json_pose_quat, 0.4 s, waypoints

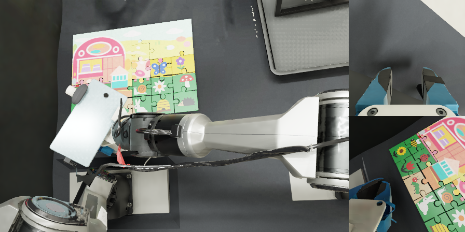R 131 262 35, 21 58 -79, 85 -51 -15, 0. L 133 470 72, 16 18 -97, 85 46 23, 51. Camera 1 0 703, 23 14 -96, -9 -98 -16
{"right": {"position": [0.131, 0.262, 0.035], "rotation": [0.219, -0.834, -0.444, -0.244], "gripper": 0.000}, "left": {"position": [0.133, 0.470, 0.072], "rotation": [0.025, 0.503, 0.855, 0.121], "gripper": 0.051}}

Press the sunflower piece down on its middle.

{"right": {"rotation": [0.222, -0.835, -0.441, -0.244]}, "left": {"position": [0.136, 0.475, 0.076], "rotation": [0.024, 0.502, 0.854, 0.137]}}
